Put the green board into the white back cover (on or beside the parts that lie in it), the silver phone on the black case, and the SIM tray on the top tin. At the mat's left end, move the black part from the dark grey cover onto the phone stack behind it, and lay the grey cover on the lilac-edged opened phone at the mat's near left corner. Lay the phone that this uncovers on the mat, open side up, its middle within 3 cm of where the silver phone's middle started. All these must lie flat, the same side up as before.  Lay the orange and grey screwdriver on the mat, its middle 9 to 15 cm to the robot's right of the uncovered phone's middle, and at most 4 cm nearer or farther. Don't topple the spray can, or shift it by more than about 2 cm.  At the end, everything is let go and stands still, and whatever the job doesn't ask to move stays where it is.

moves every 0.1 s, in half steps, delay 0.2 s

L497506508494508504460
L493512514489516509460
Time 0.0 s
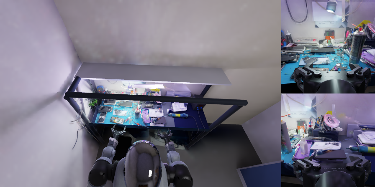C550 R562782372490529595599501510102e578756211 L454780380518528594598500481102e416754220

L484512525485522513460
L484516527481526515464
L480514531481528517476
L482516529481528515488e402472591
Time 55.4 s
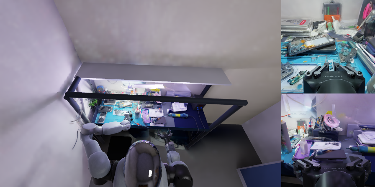C550 R562782372490529595599501510102e578756211 L472808439506552585600501492014e398722335

L502480504
L504490502
L502496502
L502496502
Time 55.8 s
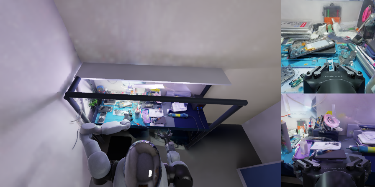C550 R562782372490529595599501510102e578756211 L472805439506552585600501492014e397720335

L500496502
L500496502
L500496502
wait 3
L491486515502502506500
L482472527503506512500
L469464540505510520500
L463462547506514526500
L461470549504516532500
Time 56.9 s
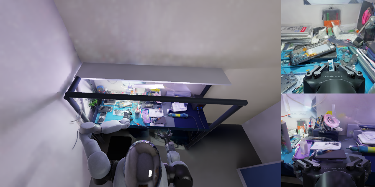C550 R562782372490529595599501510102e578756211 L470801442506551586599507489014e396718335

L461472551506516534500
L463480547504516536500
L467484542504518536500
L469484544504518534500e502486506
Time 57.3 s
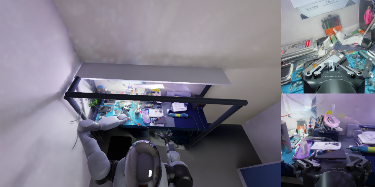C550 R562782372490529595599501510102e578756211 L463794452505549587593529478014e395711337

L465490540504516534500e504488506
L467488540504516534500
L469488540502518536500
L470488538504516536500
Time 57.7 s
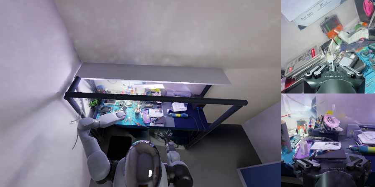C550 R562782372490529595599501510102e578756211 L457791460504547588579552468013e396707339

L468490536504516536500
L474494532502516536500
L470490534504514536500e513488509
L474492532504516536500e513492509
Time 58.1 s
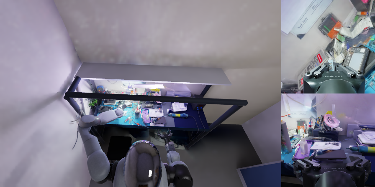C550 R562782372490529595599501510102e578756211 L452789467504546589558571461013e399702342

L474498528502516536500
L474496528502516536500
L476494530504514536500
L476494528504514536500
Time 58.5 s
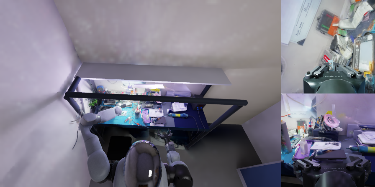C550 R562782372490529595599501510102e578756211 L448788473503544590532584457013e402699344

L478496526502516536500
L476496526504514536500
L478496526504514536500
L481498521502516538500
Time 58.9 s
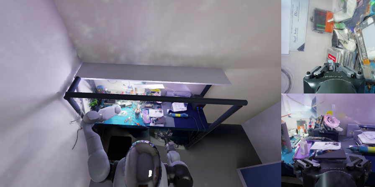C550 R562782372490529595599501510102e578756211 L444786478502542591505591458013e407695347

L477494524504514538500
L477496524504514536500
L481498521502514536500
L479494521502514538500
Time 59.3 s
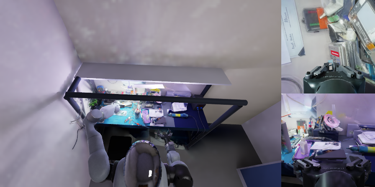C550 R562782372490529595599501510102e578756211 L440786482502540592476589462013e412693350

L481494521504514538500
L481498519504514538500e518506507
L481500519502512538500e518506507
L481502517502512536500
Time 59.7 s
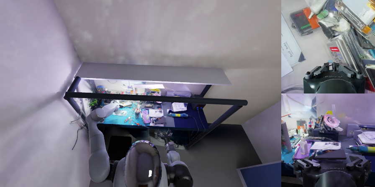C550 R562782372490529595599501510102e578756211 L438786486502538592449580468013e417692352

L485498517504514536500
L481500515502512538500
L483502515502512538500
L489500517504514538500
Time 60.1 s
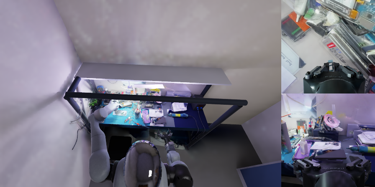C550 R562782372490529595599501510102e578756211 L435786489502537593427564476013e422694354

L483502515504514538500
L485504513502512538500
L487502513504512538500
L493502512504512538500
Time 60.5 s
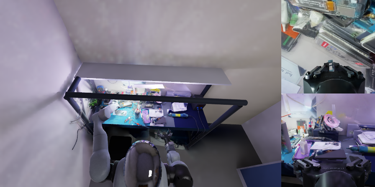C550 R562782372490529595599501510102e578756211 L432787492502535594410542486013e427695355

L487506513502512538500
L491508513504512536500e512528499
L489510513504512536500e508532497
L493514509504506524500
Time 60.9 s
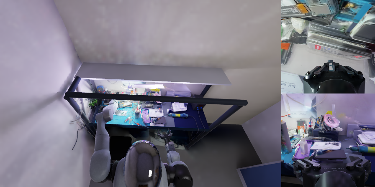C550 R562782372490529595599501510102e578756211 L431788494502533594401516496013e432699356

L494508506503504514500
L500506504501502508500
L498508504
L502510504
